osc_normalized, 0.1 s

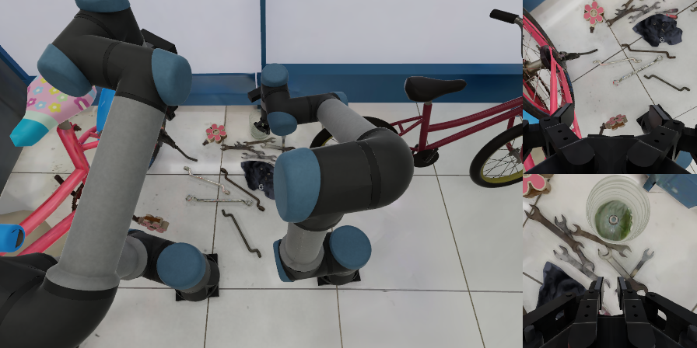R 471 -67 144, 8 2 -100, 45 -89 2, 17. L 333 233 470, 1 0 -100, -64 -76 -1, 85. Camera -178 18 1054, 46 -3 -89, -10 -99 -2

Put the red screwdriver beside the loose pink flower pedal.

[-0.185, -0.054, -0.093, -0.012, 0.032, 0.087, 0.60, 0.000, 0.000, 0.000, 0.000, 0.000, 0.000, -1.00]
